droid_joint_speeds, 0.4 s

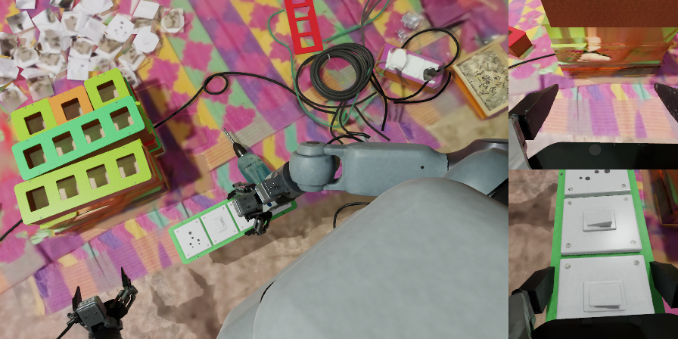R joints -71 54 -13 109 -9 -29 -37, 230 24 141, 12 62 -77, 98 -18 1, 90. L joints 117 -62 -50 -114 -24 8 17, 301 343 225, 80 -19 -57, -24 -97 -1, 101. Camera 128 41 1216, 16 -12 -98, -61 -79 0

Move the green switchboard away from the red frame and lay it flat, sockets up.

[0.25, 0.64, -0.40, -0.38, -0.43, -0.13, -0.17, 0.52, 0.00, 0.00, 0.00, 0.00, 0.00, 0.00, 0.00, 0.00]
